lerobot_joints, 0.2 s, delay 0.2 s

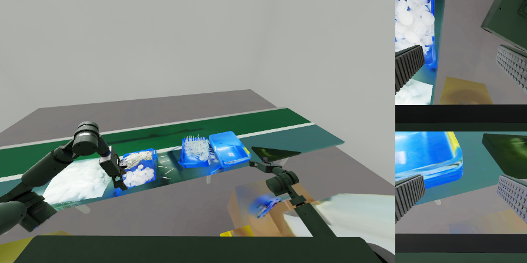R joints 112 -89 73 78 -8 -51 -157, 675 -410 99, 76 1 -66, -2 -100 -4, 85. L joints -126 -63 134 -117 -50 119 4, 452 377 223, 0 0 -100, -90 -44 0, 85. Torso joints 246. Base. Camera 108 0 835, 78 0 -63, 0 -100 0
{"right_j1.pos": 111.8, "right_j2.pos": -89.2, "right_j3.pos": 72.8, "right_j4.pos": 77.7, "right_j5.pos": -8.2, "right_j6.pos": -51.4, "right_j7.pos": -157.1, "right_grip.pos": 100, "left_j1.pos": -126.3, "left_j2.pos": -63.1, "left_j3.pos": 134.3, "left_j4.pos": -117.5, "left_j5.pos": -50.3, "left_j6.pos": 118.6, "left_j7.pos": 3.5, "left_grip.pos": 100, "t1.pos": 246.1, "forward.pos": 0.0, "left.pos": 0.0, "turn_left.pos": 0.0}

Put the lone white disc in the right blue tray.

{"right_j1.pos": 111.8, "right_j2.pos": -89.2, "right_j3.pos": 72.8, "right_j4.pos": 77.7, "right_j5.pos": -8.2, "right_j6.pos": -51.4, "right_j7.pos": -157.1, "right_grip.pos": 100, "left_j1.pos": -126.4, "left_j2.pos": -63.1, "left_j3.pos": 134.4, "left_j4.pos": -117.5, "left_j5.pos": -50.3, "left_j6.pos": 118.6, "left_j7.pos": 3.5, "left_grip.pos": 100, "t1.pos": 246.1, "forward.pos": 20.6, "left.pos": -2.4, "turn_left.pos": -0.9}
